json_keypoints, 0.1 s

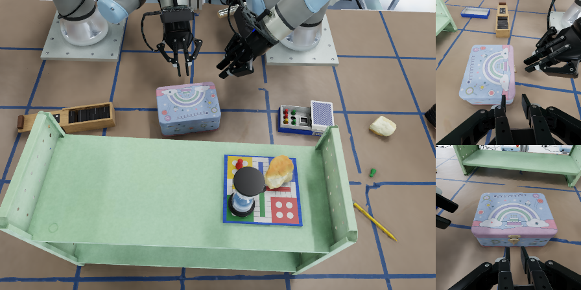R 233 -24 81, 70 13 -70, 18 -98 0, 21. L 264 90 125, 12 -66 -74, -98 -19 0, 30. Camera 889 38 807, -49 5 -87, 1 100 5
{"right": {"points": [149.3, -39.2, 165.5, 229.3, -3.4, 81.0, 236.8, -43.7, 81.0]}, "left": {"points": [248.9, 168.5, 213.8, 239.0, 85.0, 124.6, 288.4, 94.3, 124.6]}}

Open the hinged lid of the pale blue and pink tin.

{"right": {"points": [163.9, -34.7, 139.4, 244.3, -1.3, 54.2, 250.9, -41.6, 54.5]}, "left": {"points": [248.7, 168.6, 213.7, 239.3, 85.0, 124.6, 288.1, 94.2, 124.6]}}
